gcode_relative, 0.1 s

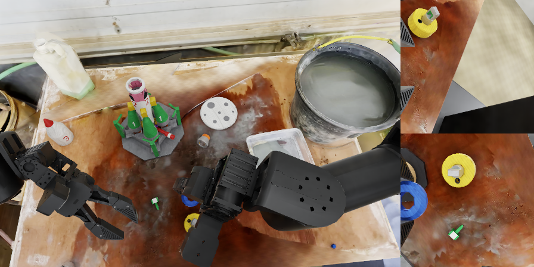R 299 2 139, 17 21 -96, 41 87 27, 45. L 242 162 107, -44 -65 -61, -61 72 -33, 46. Camera 155 -5 761, 44 -3 -90, -7 -100 0

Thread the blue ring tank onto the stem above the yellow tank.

T1 G91 G1 X-6.1 Y-3.7 Z-6.1 A-2.7 B2.3 C-0.9 S0.0
T2 G91 G1 X2.9 Y0.7 Z-6.0 A3.6 B-1.8 C-1.2 S45.6
